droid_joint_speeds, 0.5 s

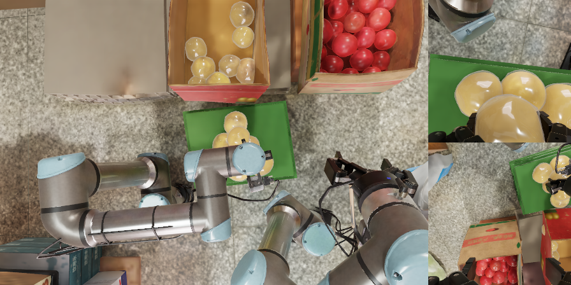R joints 59 -114 48 -49 -77 -28, 261 -226 514, 46 -1 -89, 0 100 -1, 87. L joints 16 -109 104 -85 -90 -97, 228 -8 132, 0 0 -100, -40 92 0, 75. Camera 212 4 1205, 5 10 -99, 16 -98 -9

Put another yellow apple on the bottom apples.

[0.00, 0.00, 0.00, 0.00, 0.00, 0.00, 0.00, 0.00, 0.00, 0.02, -0.02, 0.00, 0.00, 0.02]
